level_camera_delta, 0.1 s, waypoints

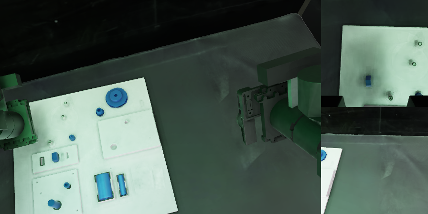R 176 520 224, -25 65 72, 95 0 33, 73. L -330 679 229, -11 92 38, 96 0 27, 23. Camera 757, -2 91 42, 100 2 0

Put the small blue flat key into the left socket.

R500501500500500500500 L488510508500499500499
